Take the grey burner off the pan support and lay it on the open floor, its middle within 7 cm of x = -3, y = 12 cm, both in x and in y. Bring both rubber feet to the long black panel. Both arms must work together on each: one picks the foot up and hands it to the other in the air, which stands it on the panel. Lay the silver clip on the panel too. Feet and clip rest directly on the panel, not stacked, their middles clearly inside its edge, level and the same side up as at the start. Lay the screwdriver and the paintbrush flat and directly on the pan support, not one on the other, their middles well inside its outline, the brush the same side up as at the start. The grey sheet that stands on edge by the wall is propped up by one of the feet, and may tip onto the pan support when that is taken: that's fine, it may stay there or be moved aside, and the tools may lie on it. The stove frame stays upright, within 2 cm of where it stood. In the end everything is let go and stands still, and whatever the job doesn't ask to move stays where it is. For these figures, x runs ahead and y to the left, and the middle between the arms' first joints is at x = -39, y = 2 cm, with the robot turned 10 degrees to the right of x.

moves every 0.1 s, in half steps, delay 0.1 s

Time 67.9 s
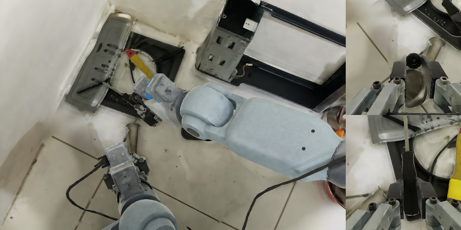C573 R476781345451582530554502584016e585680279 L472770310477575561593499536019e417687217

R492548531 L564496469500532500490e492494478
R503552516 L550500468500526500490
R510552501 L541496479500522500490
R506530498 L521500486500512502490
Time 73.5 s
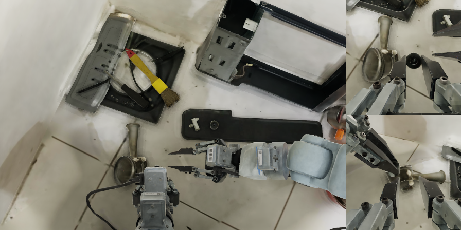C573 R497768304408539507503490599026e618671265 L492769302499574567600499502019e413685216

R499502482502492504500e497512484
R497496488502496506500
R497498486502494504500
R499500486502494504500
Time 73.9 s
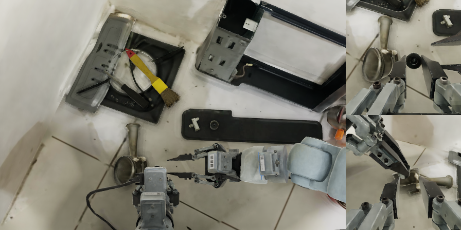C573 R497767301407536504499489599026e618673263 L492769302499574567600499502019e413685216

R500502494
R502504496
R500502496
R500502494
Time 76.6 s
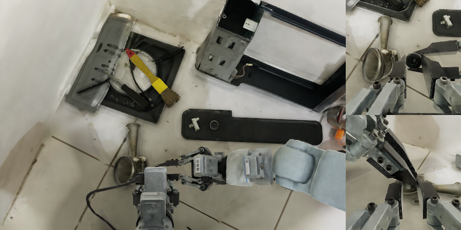C573 R489771300406535502498488599018e612678262 L492769302499574567600499502019e413685216

R500498500500500500483
R500500500500500500483
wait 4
L500500500500500500514
L500500500500500500510
L500500500500500500508
hold
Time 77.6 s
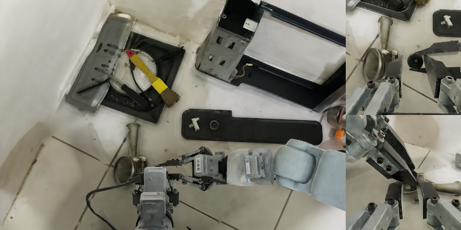C573 R490771300406535502498488599017e611678262 L491769302499574567600499502027e413684216

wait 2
R502516506500502500490 L499490490
R507534510500506500490 L497480482500498500500
R534534524496522500490 L474482480500484502500
R559522534494534500490 L457490483500470500500
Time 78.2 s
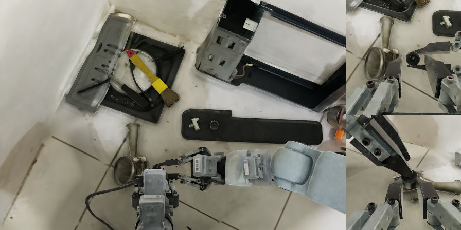C573 R490774301406534506502488599017e610679261 L490766300497574567600499505027e413684215

R569514535494538500490 L449494486500466500500
R561508534494538500490e528504438 L447494486498466500500
R556508532494538500490e521508436 L469496492498480500500e521504462
R559508534496540502490 L492498499500494500500e516502467
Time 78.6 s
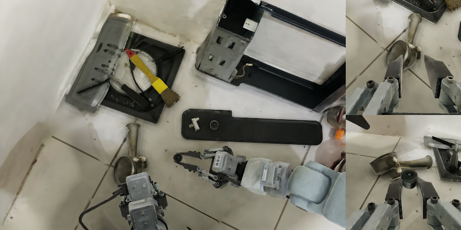C573 R504777310412535532532493595017e615680250 L480765298482574564596500527027e416685210

R561508534496538502490 L498502496
R560508532494538502490 L496500498
R561506534494538502490
R560508532494536500490
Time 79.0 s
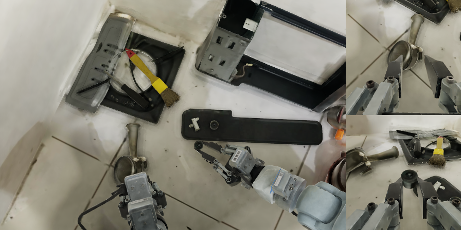C573 R515778317422534552554496584017e618681242 L480765297482575564596500528027e418685206

R560508532494538500490e498508450 Le509500481
R561508534496538502490e494512448 Le510500477
R560508532496538502490
R561510534494536502490
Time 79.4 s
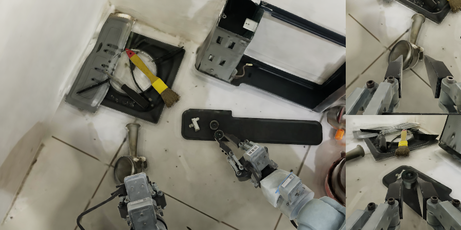C573 R527779324439535570575499566017e617682234 L480765297482575564596500528027e418685204

R536506519496522500490
R523516512498514500490
R523524512498516500490e472518480 Le511500481
R529530512498516500490e472520478 Le512500479
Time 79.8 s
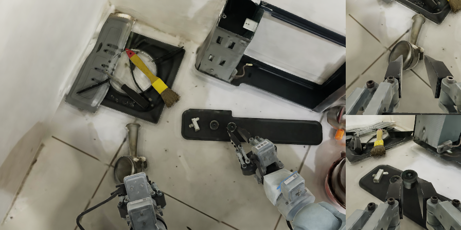C573 R534781329450536579585502553017e615684231 L480765297482574564596500528027e419685204

R523524506498510500490
R516522503
R508520501
R504520502
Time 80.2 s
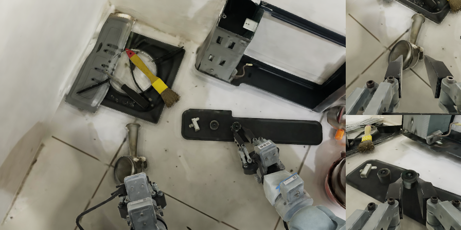C573 R537786330455537581588502548017e611687229 L480765297482575564596500528027e420685202

R506518502
R506518502e483510491 Le509500483
R506518500e481510487 Le511500483
R508518499
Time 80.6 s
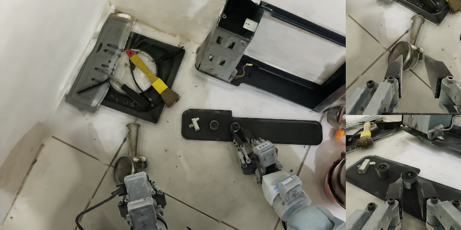C573 R536789330455537581588503548017e608688229 L480765297482574564596500528027e421685201

R508514499
R506506500
R504500502
R504500502
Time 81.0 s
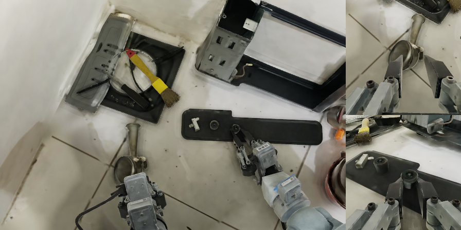C573 R537791330455537581588503548017e606689228 L480765297482574564596500528027e421685200

R504500502
R504500502
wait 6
R500500500500500498515
R500500500500500500515
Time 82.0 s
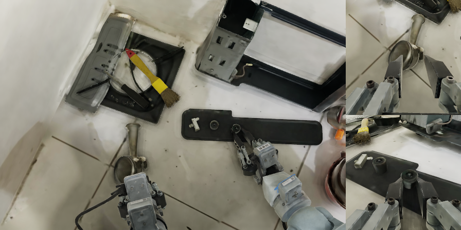C573 R537791330455537581588502548018e606689228 L480765297482574564596500528027e421685200

R500500500500500500512
hold
hold
hold
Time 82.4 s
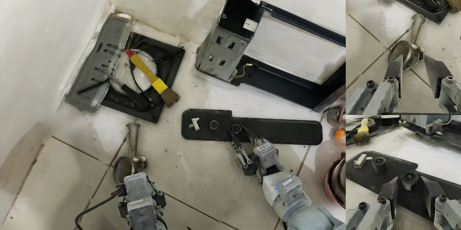C573 R537791330455537581588502548030e607689228 L480765297482574564596500528027e421685200

hold
R503484492
R507466485
R507454479
R504450478
R504446478e533476463
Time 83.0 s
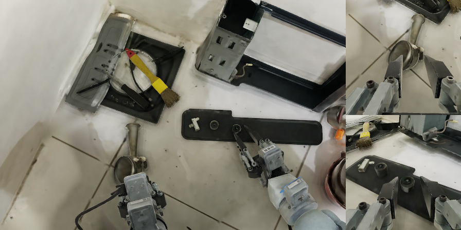C573 R540784327456538581588501548030e613685225 L480765297482574564596500528027e421685200

R506448477e531474462
R501466486
R498486496
R498496500
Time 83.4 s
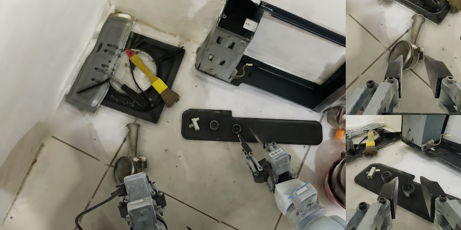C573 R541777324455537581588501548030e618681220 L480765297482574564596500528027e421685200

hold
hold
hold
hold
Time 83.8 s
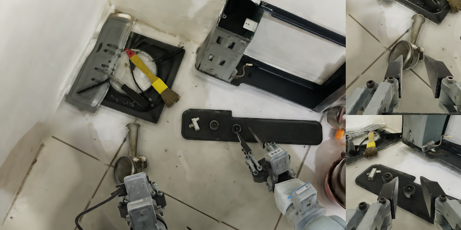C573 R541776324455537581588502548030e618681220 L480765297482574564596500528027e421685200

hold
hold
hold
hold
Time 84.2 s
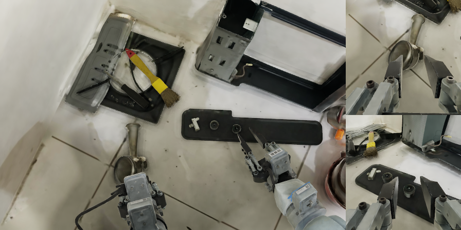C573 R541776324455537581588502548030e618681220 L480765297482574564596500528027e421685200

hold
hold
hold
hold
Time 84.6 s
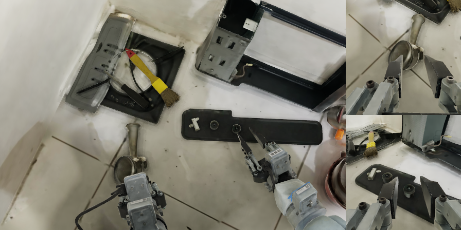C573 R541776324455537581588502548030e618681220 L480765297482574564596500528027e421685200

done
